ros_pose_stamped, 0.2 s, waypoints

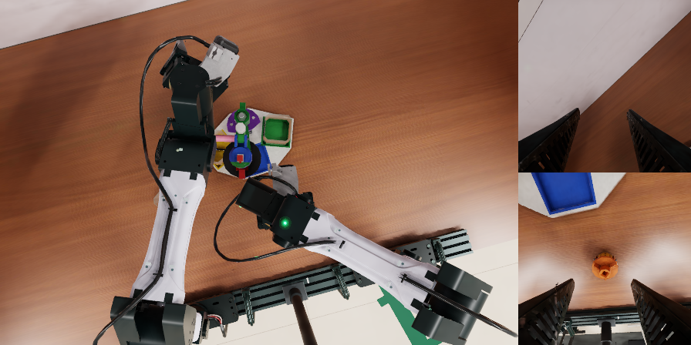R 201 -21 78, 1 0 -100, -15 -99 0, 77. L 545 71 230, 88 -13 -45, -41 -69 -60, 65. Camera 263 22 888, 4 -1 -100, -26 -97 0
right_pose: {position: {x: 0.2011, y: -0.0214, z: 0.0784}, orientation: {x: -0.997, y: 0.076, z: -0.002, w: 0.002}}
right_gripper: {position: 0.0775}
left_pose: {position: {x: 0.5455, y: 0.0708, z: 0.2299}, orientation: {x: -0.771, y: 0.362, z: -0.501, w: 0.152}}
left_gripper: {position: 0.0651}

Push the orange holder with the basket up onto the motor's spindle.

right_pose: {position: {x: 0.1951, y: -0.0201, z: 0.0518}, orientation: {x: -0.997, y: 0.076, z: 0.002, w: 0.002}}
right_gripper: {position: 0.0706}
left_pose: {position: {x: 0.5454, y: 0.0706, z: 0.2297}, orientation: {x: -0.771, y: 0.362, z: -0.501, w: 0.152}}
left_gripper: {position: 0.0657}
